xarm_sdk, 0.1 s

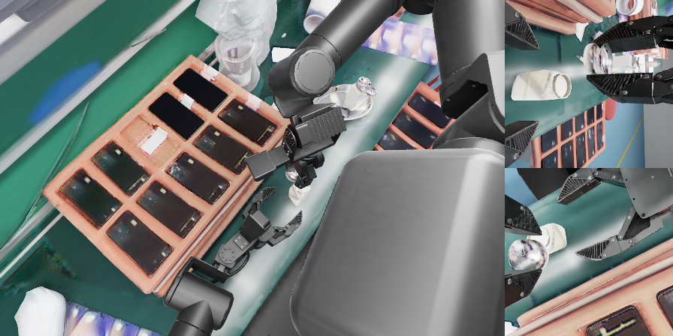R 203 -212 145, 0 0 -100, 83 -56 0, 42. L 182 -161 72, -22 -90 -37, -97 24 -1, 85. Camera 163 56 844, 18 -30 -94, -86 -52 0
right.set_servo_cartesian([202.9, -211.9, 145.0, -179.9, 0.3, 56.1])
right.set_gripper_position(328)
left.set_servo_cartesian([182.1, -161.3, 71.5, -179.2, -68.4, -104.7])
left.set_gripper_position(668)

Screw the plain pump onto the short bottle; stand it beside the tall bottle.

right.set_gripper_position(217)
left.set_servo_cartesian([173.2, -190.5, 54.8, -181.5, -68.7, -103.1])
left.set_gripper_position(671)
